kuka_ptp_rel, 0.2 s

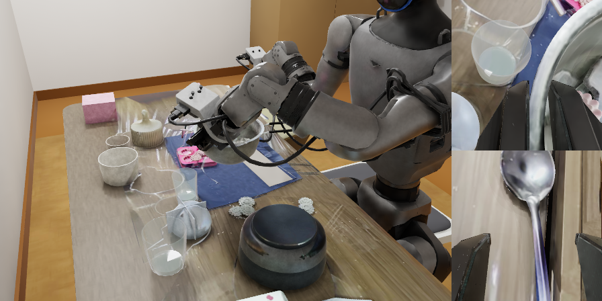R joints -18 -20 -84 -12 7 76 -12, 57 -503 74, 6 -73 -68, -100 -10 1, 40. L joints -83 13 -33 29 -40 73 -25, 340 -92 150, 16 -69 -70, -85 -46 25, 8. Camera 528 528 505, -31 -81 -50, -94 35 0

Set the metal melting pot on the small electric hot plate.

R: GRIP(40.4)
L: PTP_REL {A1 3.59, A2 9.63, A3 -0.49, A4 -8.34, A5 -1.53, A6 0.81, A7 -4.51}
L: GRIP(0.0)
